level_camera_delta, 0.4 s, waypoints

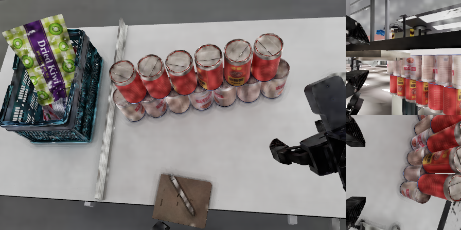R 154 664 213, -19 85 49, 93 0 36, 84. L -170 853 41, 57 0 82, 0 -100 0, 45. Camera 866, -15 91 38, 99 16 0

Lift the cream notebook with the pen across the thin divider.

R500500500500500500501 L521502530500500501488
